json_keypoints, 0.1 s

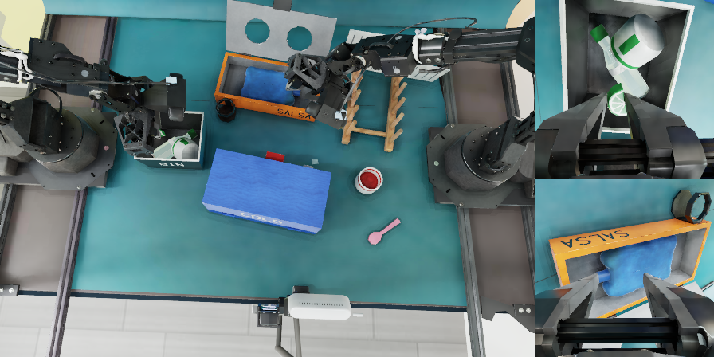R 137 -56 85, 8 49 -87, 13 86 50, 47. L 21 247 102, 1 -19 -98, -99 -11 1, 17. Camera -277 6 836, 27 0 -96, 4 -100 1
{"right": {"points": [127.3, -114.7, 189.4, 132.4, -84.8, 68.6, 141.2, -27.3, 101.7]}, "left": {"points": [19.5, 269.0, 219.8, 2.4, 244.8, 102.1, 39.3, 248.8, 101.7]}}

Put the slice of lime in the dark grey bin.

{"right": {"points": [127.3, -114.7, 190.0, 132.2, -85.2, 68.9, 141.3, -26.9, 102.5]}, "left": {"points": [19.6, 268.9, 219.4, 7.2, 245.4, 101.6, 34.8, 248.4, 101.4]}}
